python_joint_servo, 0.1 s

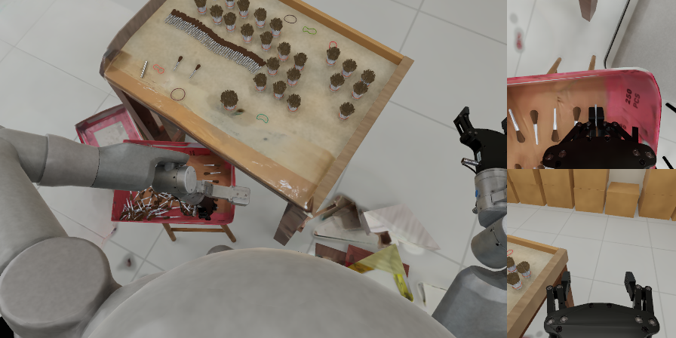R joints 11 11 0 -116 9 53 7, 568 -231 199, 95 15 -27, 16 -99 1, 69. L joints -60 64 114 -107 -43 35 -9, 257 234 -172, 8 -22 -97, -94 -35 0, 2. Camera 114 41 791, 29 13 -95, 42 -91 0
right.servo_j([0.199, 0.196, 0.003, -2.025, 0.162, 0.919, 0.128])
right.gripper.move(0.069)
left.servo_j([-1.043, 1.115, 1.995, -1.874, -0.756, 0.616, -0.160])
left.gripper.move(0.002)

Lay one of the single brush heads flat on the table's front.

left.servo_j([-1.073, 1.154, 1.994, -1.920, -0.750, 0.639, -0.180])
left.gripper.move(0.000)
